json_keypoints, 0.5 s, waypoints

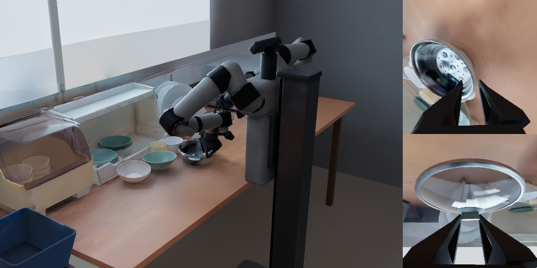R 470 -319 162, 67 7 -74, -11 99 0, 34. L 327 -26 67, 35 -18 -92, -82 41 -39, 33. Base. Camera -786 1539 858, 55 -76 -34, -81 -59 0
{"right": {"points": [390.3, -327.3, 250.6, 473.3, -345.6, 161.8, 467.6, -291.9, 161.8]}, "left": {"points": [284.5, -4.1, 177.4, 304.9, -14.9, 56.7, 348.3, -36.4, 77.5]}, "base": [0.0, 0.0, 0.000]}

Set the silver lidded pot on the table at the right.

{"right": {"points": [390.0, -327.1, 250.4, 471.3, -328.6, 161.5, 469.2, -308.7, 161.5]}, "left": {"points": [275.5, -0.1, 220.8, 296.3, -11.3, 100.0, 340.8, -33.6, 122.0]}, "base": [-0.3, 0.1, 0.000]}
